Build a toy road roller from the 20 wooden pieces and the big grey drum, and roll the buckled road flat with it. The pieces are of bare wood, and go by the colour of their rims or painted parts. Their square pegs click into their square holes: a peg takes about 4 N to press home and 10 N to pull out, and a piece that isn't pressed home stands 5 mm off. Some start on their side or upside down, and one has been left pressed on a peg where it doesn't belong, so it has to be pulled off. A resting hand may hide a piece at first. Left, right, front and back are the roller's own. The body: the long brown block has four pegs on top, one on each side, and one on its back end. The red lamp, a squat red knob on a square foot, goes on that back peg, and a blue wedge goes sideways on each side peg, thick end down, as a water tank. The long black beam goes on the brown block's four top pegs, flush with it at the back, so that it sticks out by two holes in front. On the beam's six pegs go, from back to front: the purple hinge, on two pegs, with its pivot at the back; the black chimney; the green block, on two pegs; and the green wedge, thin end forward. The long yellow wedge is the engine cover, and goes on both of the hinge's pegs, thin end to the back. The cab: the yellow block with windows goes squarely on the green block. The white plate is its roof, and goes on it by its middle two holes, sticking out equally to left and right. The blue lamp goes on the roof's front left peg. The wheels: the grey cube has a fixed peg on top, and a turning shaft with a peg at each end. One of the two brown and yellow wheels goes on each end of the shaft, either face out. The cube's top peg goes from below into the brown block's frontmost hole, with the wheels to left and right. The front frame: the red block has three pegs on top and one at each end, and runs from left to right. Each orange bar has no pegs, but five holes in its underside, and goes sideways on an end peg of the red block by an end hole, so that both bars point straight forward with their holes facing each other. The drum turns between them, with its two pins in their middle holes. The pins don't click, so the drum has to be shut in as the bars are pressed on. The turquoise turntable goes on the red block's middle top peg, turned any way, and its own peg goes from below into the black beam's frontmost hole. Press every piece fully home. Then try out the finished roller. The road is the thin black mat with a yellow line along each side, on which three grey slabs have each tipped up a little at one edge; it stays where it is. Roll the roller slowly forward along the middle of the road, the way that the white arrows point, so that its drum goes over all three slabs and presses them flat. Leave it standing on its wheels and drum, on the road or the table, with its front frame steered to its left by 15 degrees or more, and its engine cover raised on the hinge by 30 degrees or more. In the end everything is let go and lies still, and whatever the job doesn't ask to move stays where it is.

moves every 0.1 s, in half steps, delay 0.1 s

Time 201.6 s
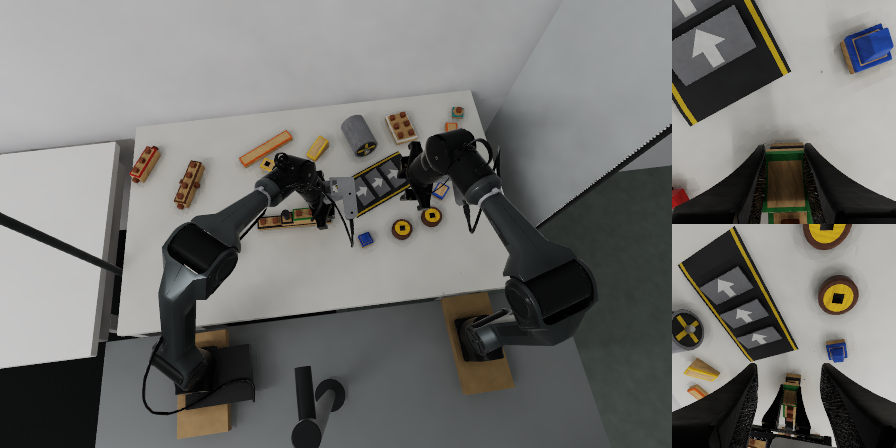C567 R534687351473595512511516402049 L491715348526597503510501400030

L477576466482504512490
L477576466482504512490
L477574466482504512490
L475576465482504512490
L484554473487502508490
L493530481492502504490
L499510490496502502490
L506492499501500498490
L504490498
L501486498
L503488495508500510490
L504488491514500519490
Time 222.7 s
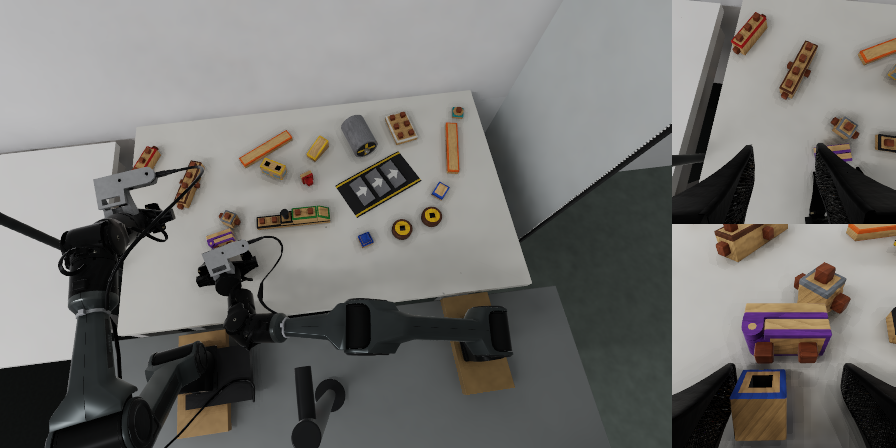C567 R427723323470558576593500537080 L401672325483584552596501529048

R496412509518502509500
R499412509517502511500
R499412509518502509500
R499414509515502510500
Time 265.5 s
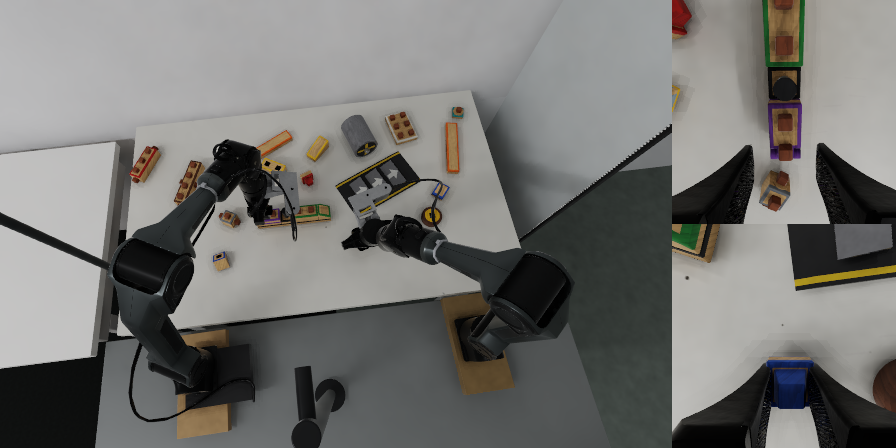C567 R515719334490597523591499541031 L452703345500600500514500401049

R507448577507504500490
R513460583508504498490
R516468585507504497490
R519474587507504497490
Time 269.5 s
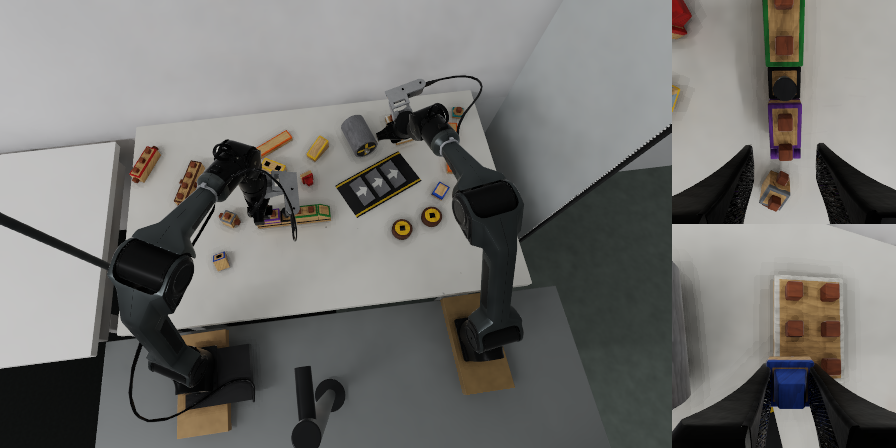C567 R539716408501591540594485531031 L452703345500600500514500401049

R497490501
hold
hold
hold
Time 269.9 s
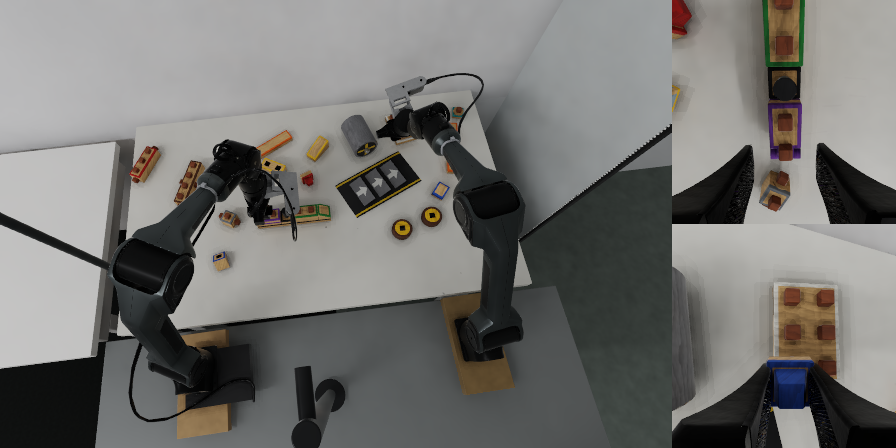C567 R539715408501591542594485531031 L452703345500600500514500401049

hold
R501504498
R504510498
R502512497
R503514495
R503518495
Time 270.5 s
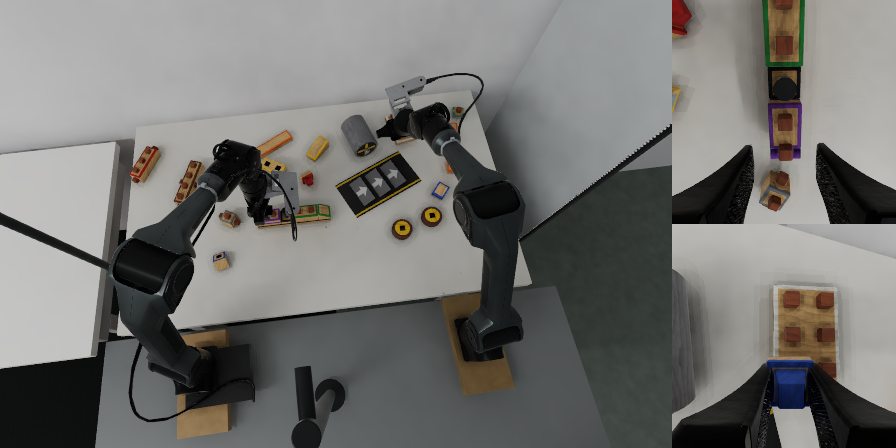C567 R539715409500591543594485531031 L452703345500600500514500401049

R503518495
R503518495
R503520495
R503522495
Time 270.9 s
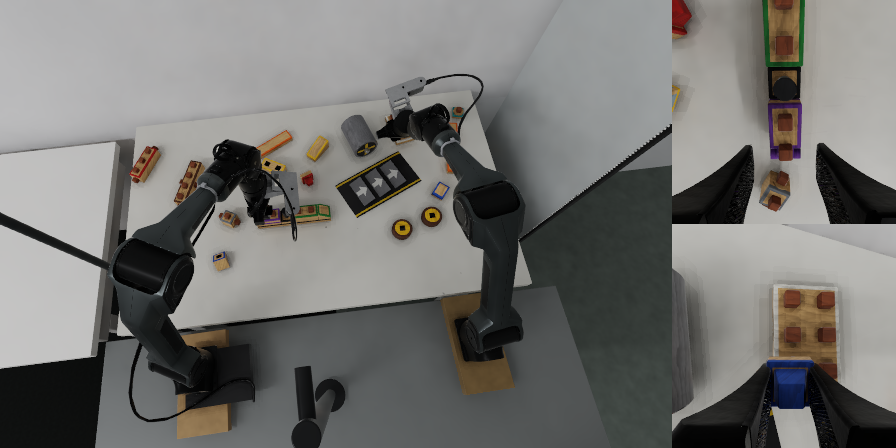C567 R539715409500590543594485531031 L452703345500600500514500401049

R503522492
R503522492
R503520492
R502518494
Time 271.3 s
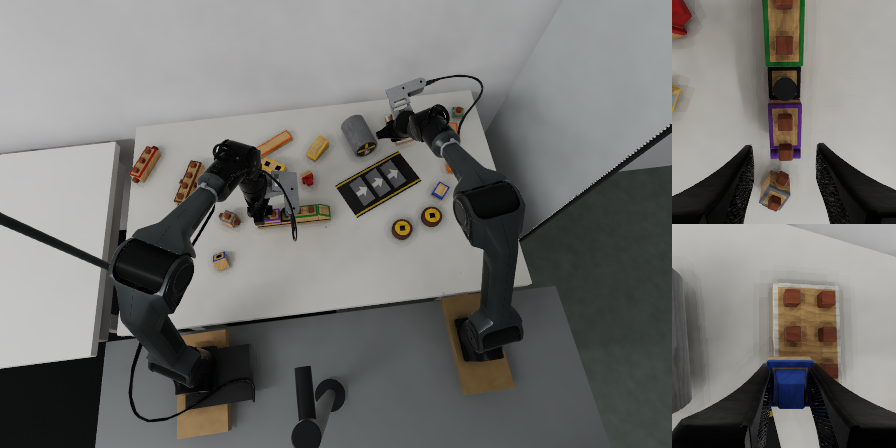C567 R539716409500590543594485531031 L452703345500600500514500401049

R502518494
R502518494
R502516494
R501514496
R501510498
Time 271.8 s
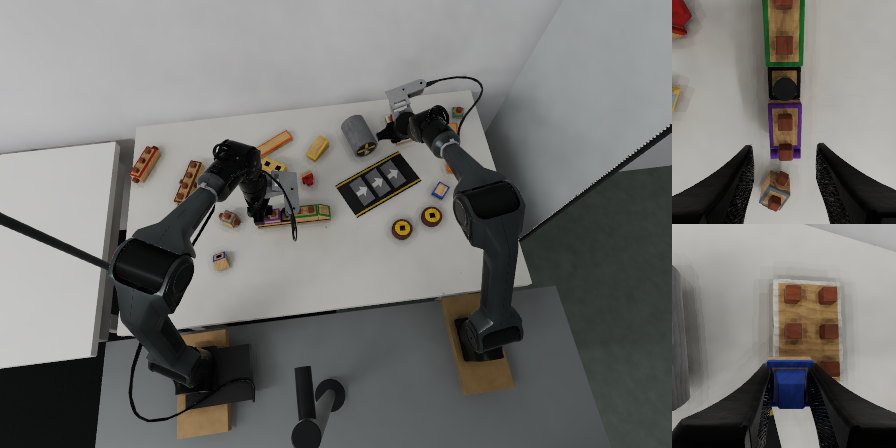C567 R539717408501590543594485531031 L452703345500600500514500401049

R501508498
hold
hold
hold
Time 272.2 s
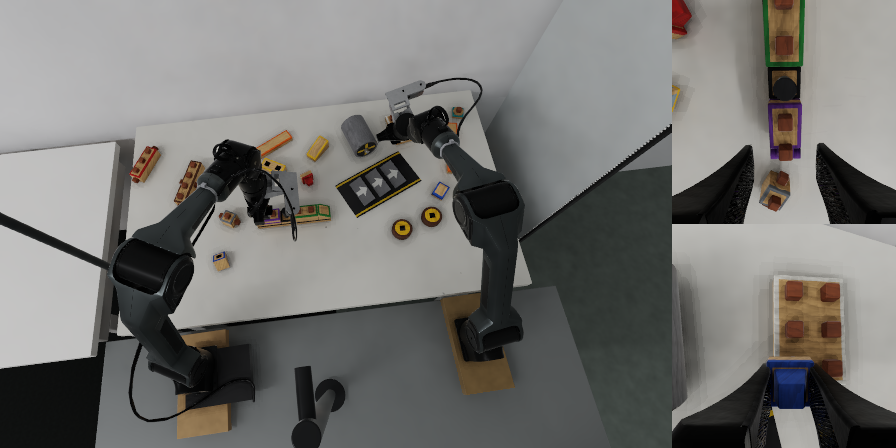C567 R539718408501591542594485531031 L452703345500600500514500401049

R503502502
R507500504
R507500504
R507500507
R508500510
R509500511
R509502511
R509502508
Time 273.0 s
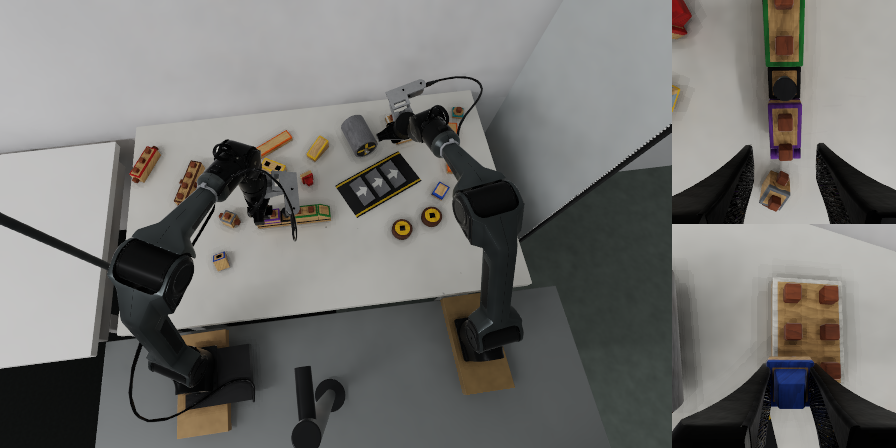C567 R539718409501590543594484531031 L452703345500600500514500401049

R509504508
R508504506493500503490
R509506504487500506490
R509508501480502508490
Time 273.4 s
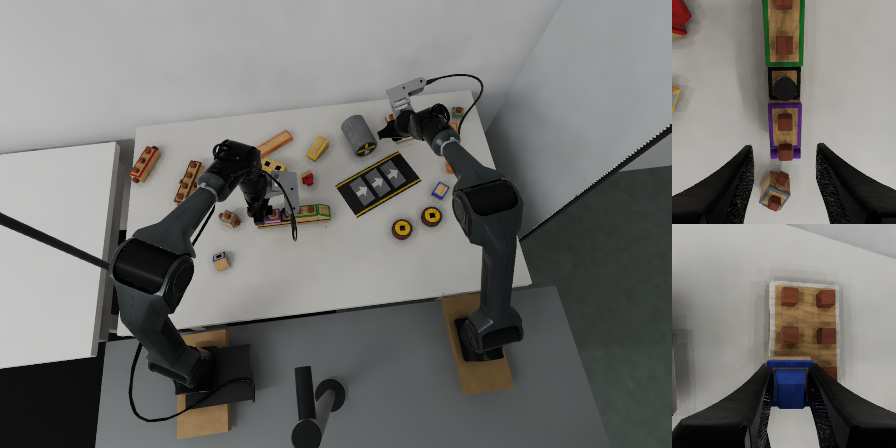C567 R540718411500590543593485532031 L452703345500600500514500401049

R505506496477502509490
R503504495476500511490
R501504491476500511490
R499504490475500512490
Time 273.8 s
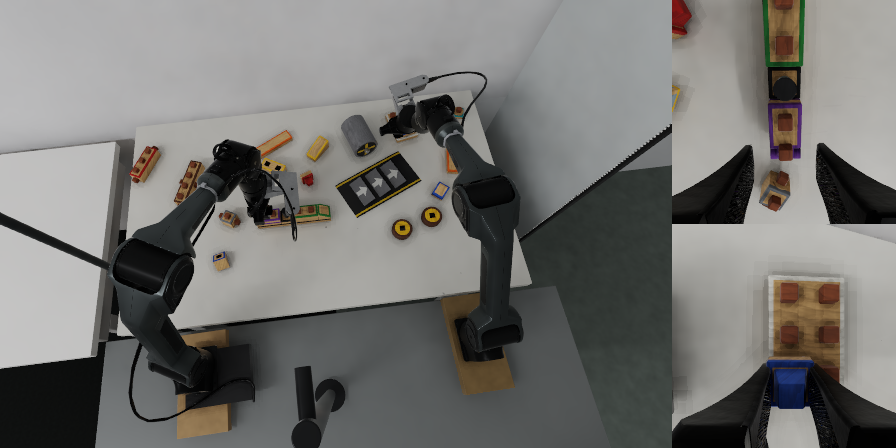C567 R540719412496594533594493533031 L452703345500600500514500401049

R502524479476500508490
R503540471476500503490
R502544468480498501490
R504552464478498500490
